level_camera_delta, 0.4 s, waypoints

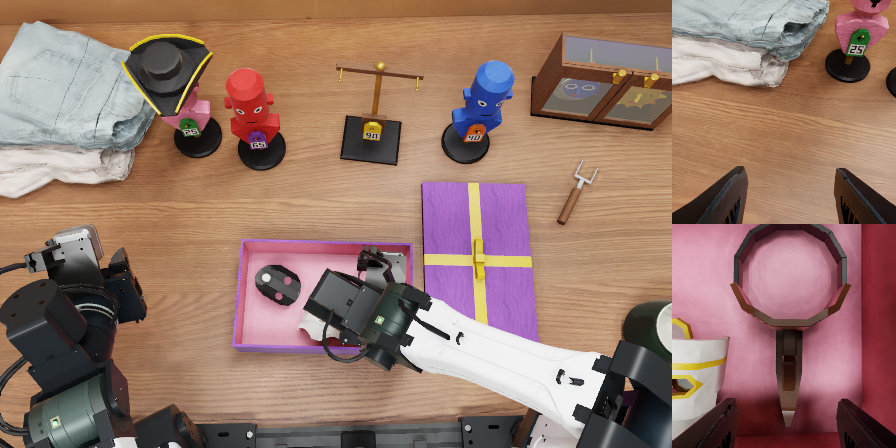R 59 830 146, 1 96 26, 100 1 -9, 46. L -292 695 193, -17 57 81, 98 -1 22, 42. Camera 899, 0 94 33, 100 0 0

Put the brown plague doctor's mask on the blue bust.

R502542513500500499499 L500500500500500500501
